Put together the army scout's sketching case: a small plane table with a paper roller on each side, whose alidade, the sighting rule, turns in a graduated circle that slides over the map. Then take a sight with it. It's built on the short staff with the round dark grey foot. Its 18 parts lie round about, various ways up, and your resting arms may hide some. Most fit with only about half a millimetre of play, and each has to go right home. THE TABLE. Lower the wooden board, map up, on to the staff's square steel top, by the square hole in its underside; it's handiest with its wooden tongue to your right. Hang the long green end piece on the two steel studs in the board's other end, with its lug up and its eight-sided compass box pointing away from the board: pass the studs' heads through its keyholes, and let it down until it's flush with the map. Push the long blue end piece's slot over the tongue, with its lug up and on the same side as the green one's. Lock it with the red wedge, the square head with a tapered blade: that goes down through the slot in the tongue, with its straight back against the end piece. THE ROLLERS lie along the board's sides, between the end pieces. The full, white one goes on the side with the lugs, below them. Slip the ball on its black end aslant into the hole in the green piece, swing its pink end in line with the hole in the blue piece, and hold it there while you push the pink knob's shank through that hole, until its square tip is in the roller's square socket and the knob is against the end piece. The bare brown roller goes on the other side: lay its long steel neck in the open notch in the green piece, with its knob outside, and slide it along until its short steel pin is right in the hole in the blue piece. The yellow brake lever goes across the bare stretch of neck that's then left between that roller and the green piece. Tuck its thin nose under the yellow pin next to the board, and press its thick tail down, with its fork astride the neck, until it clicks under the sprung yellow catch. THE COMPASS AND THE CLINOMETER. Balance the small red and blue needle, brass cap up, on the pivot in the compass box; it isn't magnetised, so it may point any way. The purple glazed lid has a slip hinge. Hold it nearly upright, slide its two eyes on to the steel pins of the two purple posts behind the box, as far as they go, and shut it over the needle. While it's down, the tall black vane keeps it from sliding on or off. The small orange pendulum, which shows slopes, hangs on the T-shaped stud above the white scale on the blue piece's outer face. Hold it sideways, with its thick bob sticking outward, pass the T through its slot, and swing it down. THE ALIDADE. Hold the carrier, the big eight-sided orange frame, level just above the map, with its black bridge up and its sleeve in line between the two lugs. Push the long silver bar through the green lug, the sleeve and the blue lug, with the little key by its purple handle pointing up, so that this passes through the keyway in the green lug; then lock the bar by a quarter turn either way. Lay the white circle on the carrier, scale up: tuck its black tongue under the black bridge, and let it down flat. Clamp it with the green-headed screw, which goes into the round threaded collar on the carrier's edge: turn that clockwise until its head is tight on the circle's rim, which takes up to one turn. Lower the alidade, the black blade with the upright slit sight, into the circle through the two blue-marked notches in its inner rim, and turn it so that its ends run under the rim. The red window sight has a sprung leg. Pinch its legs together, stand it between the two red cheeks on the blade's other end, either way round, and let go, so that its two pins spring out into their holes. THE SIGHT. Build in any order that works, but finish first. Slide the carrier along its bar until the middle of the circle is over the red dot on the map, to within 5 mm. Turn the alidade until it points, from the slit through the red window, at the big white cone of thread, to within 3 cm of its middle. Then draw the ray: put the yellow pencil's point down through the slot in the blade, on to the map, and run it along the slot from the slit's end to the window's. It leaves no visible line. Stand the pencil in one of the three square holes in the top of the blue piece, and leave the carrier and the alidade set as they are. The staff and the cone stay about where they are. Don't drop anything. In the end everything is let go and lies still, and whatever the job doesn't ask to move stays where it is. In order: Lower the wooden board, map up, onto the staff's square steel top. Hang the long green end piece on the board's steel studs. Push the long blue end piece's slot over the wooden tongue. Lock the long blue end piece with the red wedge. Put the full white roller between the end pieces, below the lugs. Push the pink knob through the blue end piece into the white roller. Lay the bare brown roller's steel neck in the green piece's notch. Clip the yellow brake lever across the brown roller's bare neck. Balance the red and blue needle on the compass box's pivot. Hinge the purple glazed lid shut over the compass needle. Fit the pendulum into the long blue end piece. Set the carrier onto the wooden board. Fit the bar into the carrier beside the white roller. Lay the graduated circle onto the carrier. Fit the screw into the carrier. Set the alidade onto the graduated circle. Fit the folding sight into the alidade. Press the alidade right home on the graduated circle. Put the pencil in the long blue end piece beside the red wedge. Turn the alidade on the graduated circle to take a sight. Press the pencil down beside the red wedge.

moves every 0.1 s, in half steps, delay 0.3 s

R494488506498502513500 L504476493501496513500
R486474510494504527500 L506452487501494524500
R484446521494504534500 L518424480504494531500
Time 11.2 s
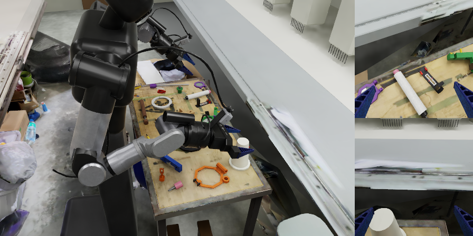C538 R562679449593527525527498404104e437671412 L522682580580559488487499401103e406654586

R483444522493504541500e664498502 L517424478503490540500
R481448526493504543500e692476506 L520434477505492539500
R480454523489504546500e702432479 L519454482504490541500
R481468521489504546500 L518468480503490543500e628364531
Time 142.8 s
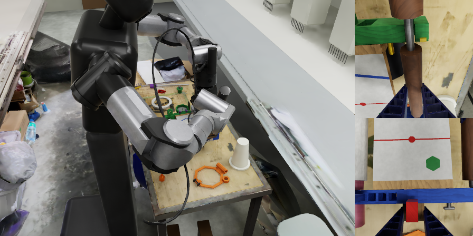C538 R522704473486587548596500529026e496629388 L531701504504599485596500528020e496629575

L499508502488500497490
L497504501492500497490
hold
hold
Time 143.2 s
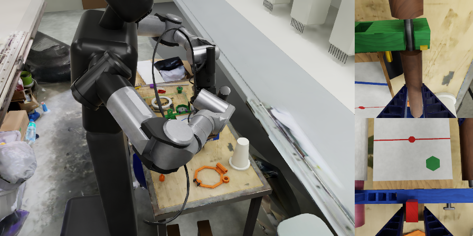C538 R522704473486587548596500529026e496629388 L531703504506597476596501528020e493631579

hold
hold
hold
hold
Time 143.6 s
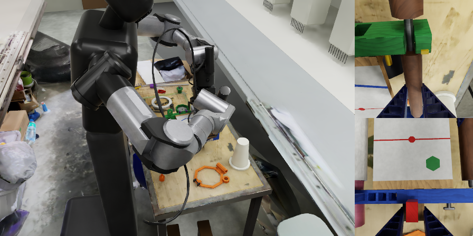C538 R522704473486587548596499529026e496629388 L531703504507597475596500528020e492632581

L501500498
L501500496
L502500494
L503500492
L503500492
L503500492
L503500492
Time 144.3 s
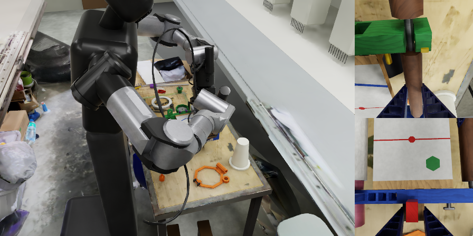C538 R522704473486587548596499529026e496629388 L531703504507597475596500528020e492632581

L503502492
L502502494
L502500494
L501500496
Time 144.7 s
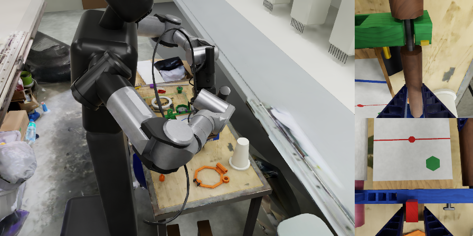C538 R522704473486587548596499529026e496629388 L532703502507596475596500528020e493632579

hold
hold
hold
R500500500500500500515 L501500498500502500514
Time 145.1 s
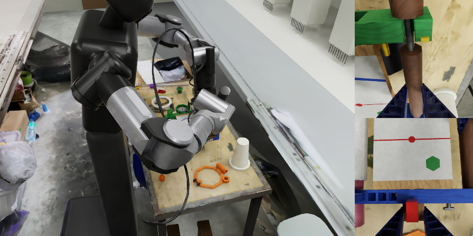C538 R522704473486587548596499529026e496629388 L532703502507597475596500528020e493632579

R500500500500500500515 L501500498500502500511
R500500500500498500512 L501500498500500500508
hold
hold
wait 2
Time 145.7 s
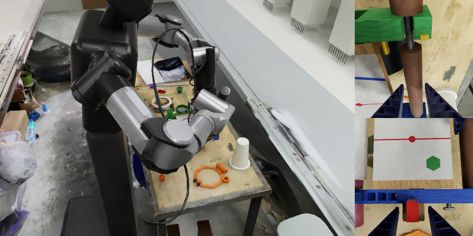C538 R522704473486587548596499529039e496629388 L532703502507597475596500527030e493632578

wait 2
R502492497 L498490503
R503484492 L498482506
R507474486 L498468511
R506466483 L498458513
R508464484 L500454512
R507466486 L498458511
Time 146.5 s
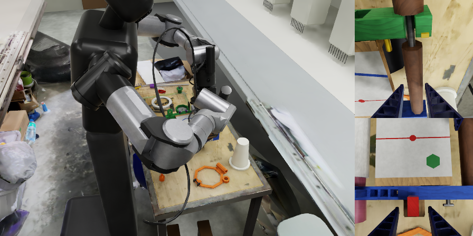C538 R522702472485587548596500529039e496627387 L532700503507597475596501527030e493630579

R503480492 L498476506
R501494498 L501492503
hold
hold
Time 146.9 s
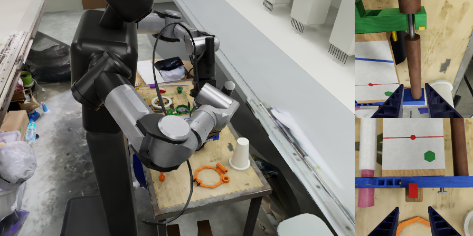C538 R523696469486587548596500529039e495623385 L531693504507597475596500527030e493627582

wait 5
R506484483505512510500 L480486520487506501500
R512468467512524522500 L459474538475514502500
R522458448516536530500 L442470555465520503500
R520452439519540536500 L430464559459524504500
R525450435518542538500 L429466573458518502500
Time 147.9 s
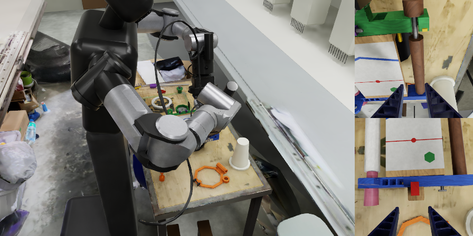C538 R523692466483583553597506522039e493621382 L527690509504594466598503522030e486626590

R525450435519542536500e465504480 L426468573459516497500
R525450435519542536500e466510483 L424482577462508492500e361480555
R523448439521544540500 L424490577463502488500e359472540
R524446437521544538500 L422500576467494485500
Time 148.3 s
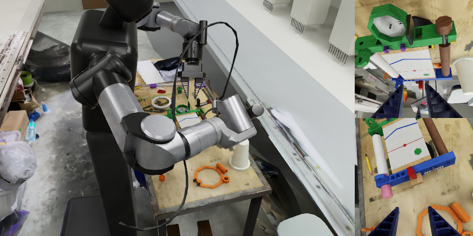C538 R526682456479570568596529500039e487618377 L513682520496581441600507504030e466623605

R516474458510524521500 L454508549484492492500
R515474459512524522500e486510496 L451510547484492492500
R509476475510518518500e489514498 L466500533484494487500
R515472462510524521500 L451518557489486491500
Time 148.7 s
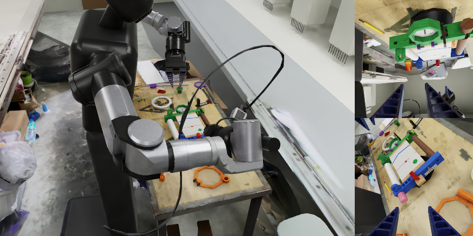C538 R530672444484554582582554480039e481618374 L498679534502563423600498501030e439616613

R516456453518532531500 L436510568482484476500
R517464449514532526500 L418522582488478478500
R512474463510524521500 L421522585495474478500
R506488480505512510500 L421522585505472477500e371514430
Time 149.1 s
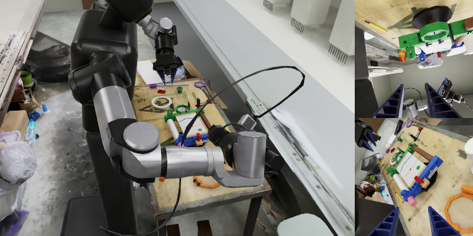C538 R533663436492542590564571473039e479619373 L487680545515550415598483508030e421613611

R503498492 L421524585511468476500e380510420
L422524583521466475500
L422530583529466478500
L421536580534470481500
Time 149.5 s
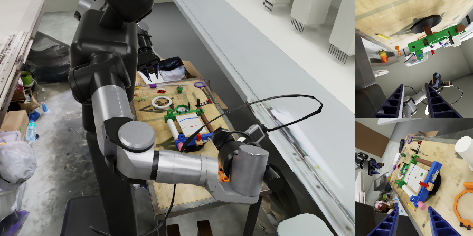C538 R534660431497538593555578470039e477618372 L472683560537546419592467523030e398616600

L421540580536472485500
L423546578542476491500
L424552577548480496500
L430556571552484501500
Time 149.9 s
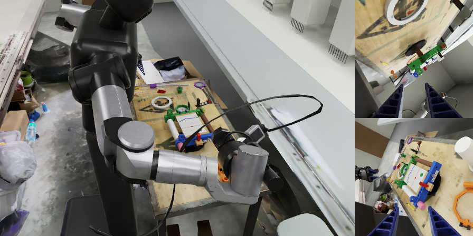C538 R534660431498538593555578470039e477617372 L457690576561552441578446532030e380615582

L434560564552488505500
L439556561549490506500
L441554557548490507500e486528434
L451544547539490506500e492528442
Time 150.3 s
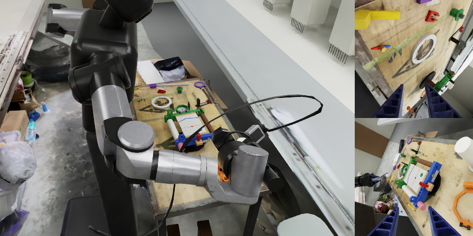C538 R534660431498538593555578470039e477617372 L442701591568567470573434519030e373616568

L467530536529494502500
L481518518515496503500
L491506506
hold
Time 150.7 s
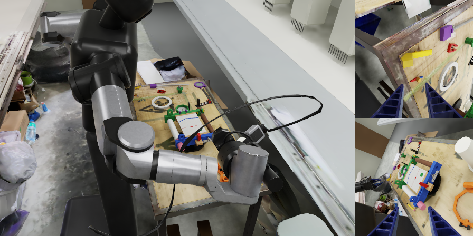C538 R534660431498538593555578470039e477617372 L431712603567575498575433500030e370620556

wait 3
L514518500500502500500
L530534498
L535534497498504499500
L527528499
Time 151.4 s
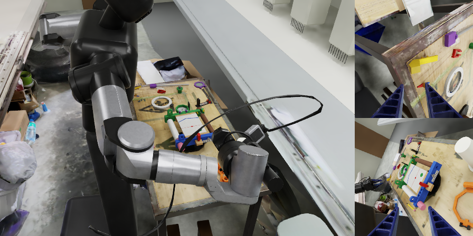C538 R534660431498538593555578470039e477617372 L430713603566575500575434499030e370622555

L521524501
L517520499
L510510499
L503504499
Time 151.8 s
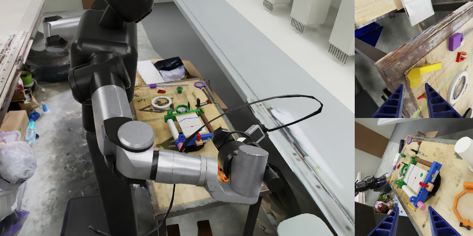C538 R534660431498538593555578470039e477617372 L436719603566575499575434498030e372626558

hold
hold
L499502502502500501470
L499502502502500501470
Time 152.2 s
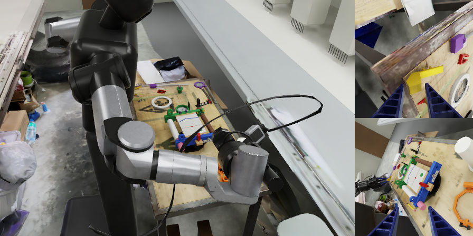C538 R534660431498538593555578470039e477617372 L438721603567575499575433499030e372628558

L501500498500500500482
L501500498500500500482
L501500498500500500482
hold
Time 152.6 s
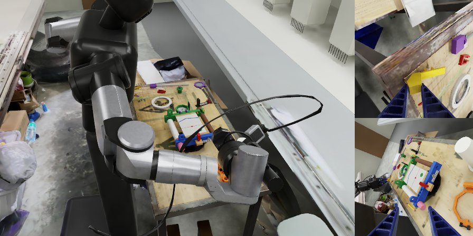C538 R534660431498538593555578470039e477617372 L438721603566575499575434498018e372627559

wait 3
L501468498498502499490
L502436497
L524426482492522490490
L544428462486538481490
L553436463484542477490
L551442462484542477490
L553444463484542477490
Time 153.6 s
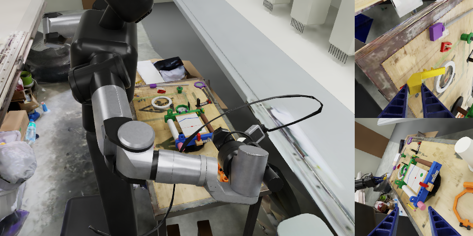C538 R534660431498538593555578470039e477617372 L443707598570569485569428492018e372623562

L552444460484544477490
L553448458487546480490
L556452455490548479490
L558458454495552478490
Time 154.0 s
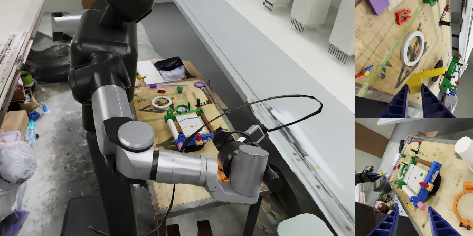C538 R534660431498538593555578470039e477617372 L453695589571553453552416483018e378626575

L559462453498552477490
L559466453503552478490
L558472452504554479490
L559474450507556478490
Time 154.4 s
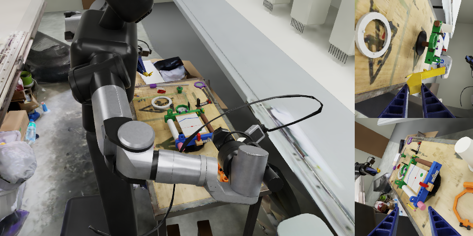C538 R534660431498538593555578470039e477617372 L463687580558542430534410473018e387630587

L559474450510556478490
L560474448513556477490
L560476448513556477490
L560478448518554476490e609482542
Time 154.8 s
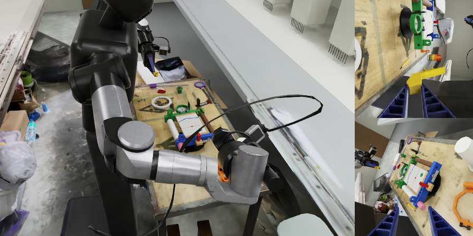C538 R534660431498538593555578470039e477617372 L475681570533538414507408461018e404634599

L562480449524550475490e609472535
L562482449528548475490
L562484449532546473490
L561484451533542471490
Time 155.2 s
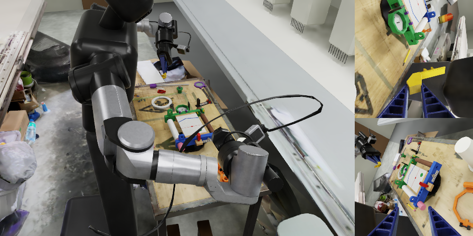C538 R534660431498538593555578470039e477617372 L488677559504546411475415454018e426633608

L561484451535540472490
L561486451535538472490e607470486
L559486450535538472490e606468476
L558494454537534472490
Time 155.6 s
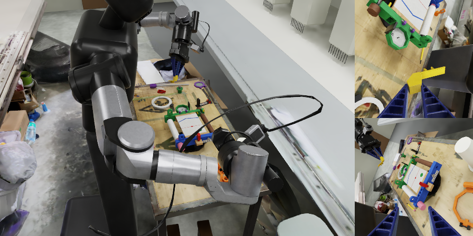C538 R534660431498538593555578470039e477617372 L502675548488570429442437448018e450629609

L559498450539534470490
L558506452539528470490
L557510453537524469490e580468450
L553516456539520470490e572464449
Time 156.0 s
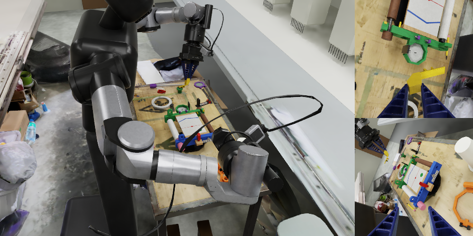C538 R534660431498538593555578470039e477617372 L513674540489587451422462451018e469625604

L554520457540518469490
L553524456540518469490
L552524457537516469490
L538526463532514473490e548476434
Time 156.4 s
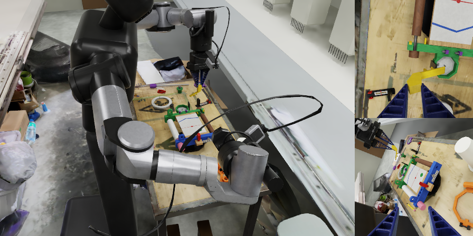C538 R534660431498538593555578470039e477617372 L526677531505598479410495457018e486621592

L527530470529510478490e538472441
L506530483517506489490
L484532492
L488518500
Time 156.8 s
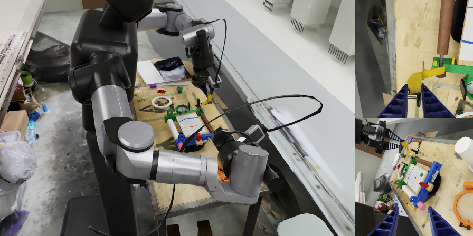C538 R534660431498538593555578470039e477617372 L537684522527596505409527470018e497619578

L494508498e502490501
Le502486501
L502498504
hold
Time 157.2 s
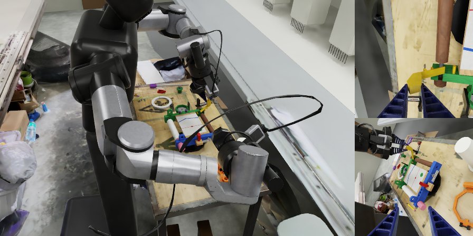C538 R534660431498538593555578470039e477617372 L535688520527596506408528471018e499619575

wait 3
L500500500499498497490
L497500501
L494504498
L491508499e503482499
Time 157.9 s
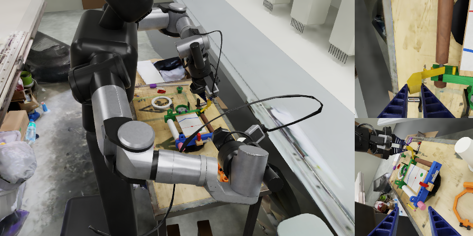C538 R534660431498538593555578470039e477617372 L535688520528596506409528471018e499618575

L494506498e503476499
L496502499
L494506498
L491506499
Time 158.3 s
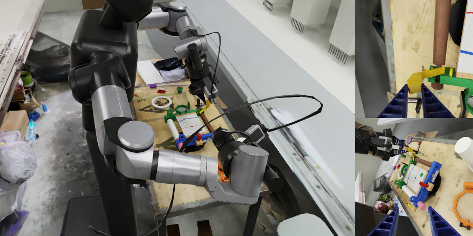C538 R534660431498538593555578470039e477617372 L534689520528596506409529470018e499616575

L492506497
L492506497e502488497
L492506497e502484497
L494504498
